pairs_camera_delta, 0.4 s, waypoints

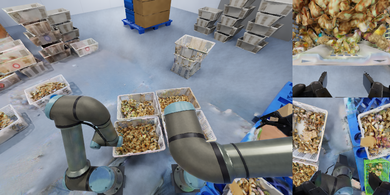R 535 176 486, -18 67 72, 37 72 -58, 88. L -348 400 1073, 1 63 78, 12 77 -62, 70. Camera 1238, -1 -63 -78

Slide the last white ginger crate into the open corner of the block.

R: position x=+0 y=+0 z=+0 rotation rx=+0.0 ry=+0.0 rz=-0.1 grip=-1 | L: position x=+1 y=+4 z=+4 grip=+1
